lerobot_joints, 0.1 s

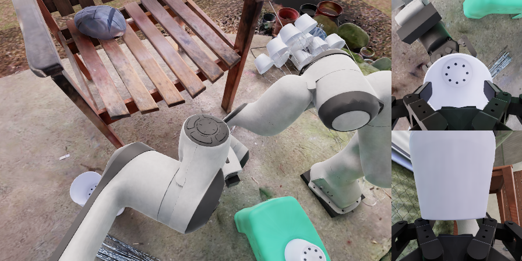R joints 45 36 14 -128 122 76 147, 117 133 274, -41 77 49, 88 47 -1, 62. L joints -19 -31 -44 -132 -22 101 1, 133 97 357, -6 9 -99, -99 12 7, 80. Camera 18 156 969, 42 -22 -88, -45 -89 0
{"right_j1.pos": 45.5, "right_j2.pos": 35.7, "right_j3.pos": 13.9, "right_j4.pos": -128.3, "right_j5.pos": 121.8, "right_j6.pos": 76.3, "right_j7.pos": 146.6, "right_grip.pos": 73, "left_j1.pos": -18.6, "left_j2.pos": -31.5, "left_j3.pos": -44.1, "left_j4.pos": -132.0, "left_j5.pos": -21.8, "left_j6.pos": 101.1, "left_j7.pos": 0.9, "left_grip.pos": 94}

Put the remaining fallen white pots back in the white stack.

{"right_j1.pos": 45.5, "right_j2.pos": 35.7, "right_j3.pos": 14.0, "right_j4.pos": -128.2, "right_j5.pos": 121.8, "right_j6.pos": 75.7, "right_j7.pos": 146.7, "right_grip.pos": 74, "left_j1.pos": -18.4, "left_j2.pos": -31.5, "left_j3.pos": -44.2, "left_j4.pos": -132.6, "left_j5.pos": -21.6, "left_j6.pos": 101.4, "left_j7.pos": 0.9, "left_grip.pos": 94}
